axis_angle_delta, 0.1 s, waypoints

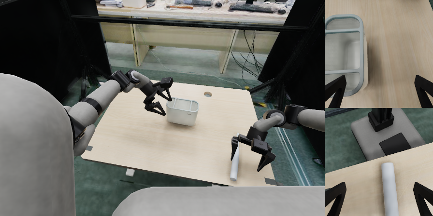R 327 -238 75, -58 30 -76, 47 88 0, 89. L 553 48 147, -23 -67 -71, -95 32 1, 89. Base. Camera 64 62 642, 69 0 -72, 0 -100 -1

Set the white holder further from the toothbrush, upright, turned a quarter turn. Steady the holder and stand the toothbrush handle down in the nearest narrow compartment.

right position: 0.1 0.0 0.0; rotation: -0.39 -0.85 0.36 0.3; gripper: 8.9
left position: 0.0 0.0 0.0; rotation: -0.22 -0.25 0.94 0.6
base: 1.2 -0.7 0.6
